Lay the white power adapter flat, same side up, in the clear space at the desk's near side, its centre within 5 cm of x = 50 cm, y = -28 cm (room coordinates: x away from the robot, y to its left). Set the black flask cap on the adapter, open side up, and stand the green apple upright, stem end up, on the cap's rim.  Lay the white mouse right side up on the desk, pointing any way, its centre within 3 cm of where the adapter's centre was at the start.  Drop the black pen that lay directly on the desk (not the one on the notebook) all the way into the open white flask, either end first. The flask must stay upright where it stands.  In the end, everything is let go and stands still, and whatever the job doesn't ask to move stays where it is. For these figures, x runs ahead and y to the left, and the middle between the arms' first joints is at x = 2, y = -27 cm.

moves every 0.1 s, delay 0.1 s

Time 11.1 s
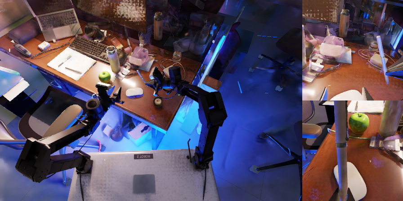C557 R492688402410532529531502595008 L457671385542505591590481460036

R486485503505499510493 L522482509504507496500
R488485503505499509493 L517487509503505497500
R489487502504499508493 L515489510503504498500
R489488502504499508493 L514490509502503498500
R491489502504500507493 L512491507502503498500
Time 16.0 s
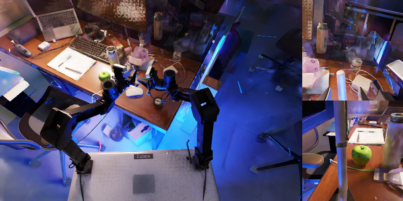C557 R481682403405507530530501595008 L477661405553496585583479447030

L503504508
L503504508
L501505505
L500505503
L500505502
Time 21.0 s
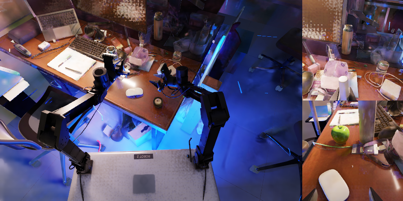C557 R502685410413524543545506589056 L460654416537504593592486463008

R526511517491509490513 L472487515497488508492
R524510515493508491507 L476488512499490506492
R525514514492508491510 L475488512499490506492
R527516516490509490510 L472486514498489508492
R523513514492508491505 L476488512498490506492
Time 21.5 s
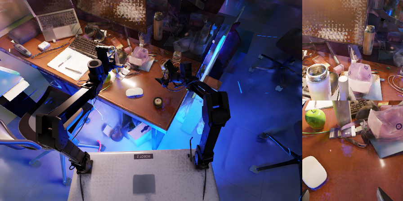C557 R515688419426543552560508580077 L447645422520509598598496481008

R524514514491509491507 L488499507498494504492
R527514516490509490507 L497504503498498502492
R524512513492508492500 L500502502
R525514513491508491500
R527514516490509490500
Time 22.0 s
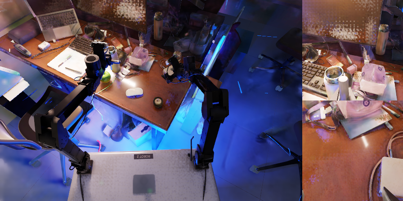C557 R525692426439557556571507570084 L443645423514512598599499486008

R524513512491508492500
R524514511491508491500
R524513513491508491500
R524513512492508492500
R517515510493506494500
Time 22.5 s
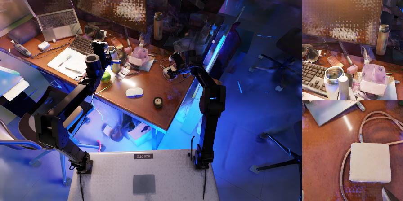C557 R535696434457571556581503559084 L443645423514512598599499487008

R510515509494504496500
R506514507495503497500
R505512506496502497500
R504509505497502498500
R503508503497502499500
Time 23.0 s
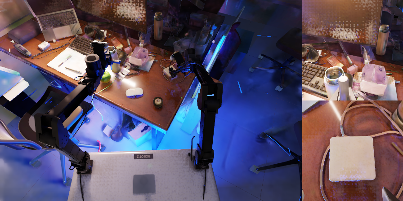C557 R539701439465576554584500554084 L443645423513512598599499487008

R503508503497502499500
R503508503497501499500
R503508503497501499500
R502506502
R502504500
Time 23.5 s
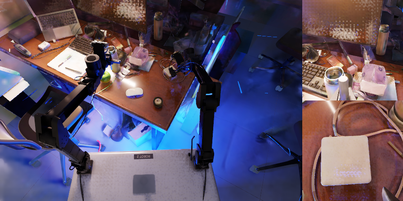C557 R540703442468578554586500552084 L443645423513512598599499487008

R501503498
R501503498
R501503498
R501502498
R501502498
R501502499
R501502499
R501502499
R501502499
R501502499
R501502499
R501502499
R501502499
R501502499
R500502499
R500502499
R501502499
R501502499
R500502499
R500502499
R501502499
R500502499
R500502499
R500502499
R501502499 L497495514
R501502499 L494491528501500500492
L493491533
L493491533501501500492
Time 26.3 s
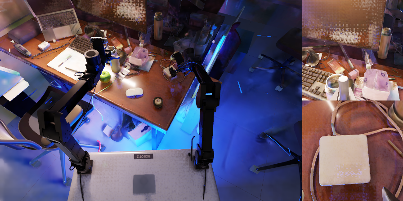C557 R541704442468579553586500551084 L442642430513511599599499487008

L494489533
L494489532
L495491532500501500492
L495492534
L495494533500501500492
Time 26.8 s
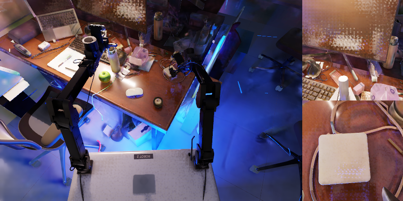C557 R541704442468579553586500551084 L438637447513509599599499487008

L498499533
L502503535
L504506528
L503518516
L502526509
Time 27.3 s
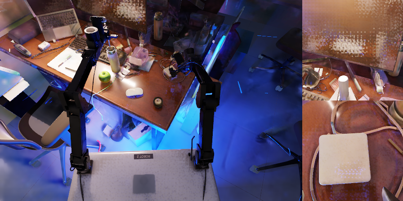C557 R541704442468579552586500551084 L437638463513509599599499487008

L501529505
L501530502
L501525500
L500514498504501499492
L500506497504501499492
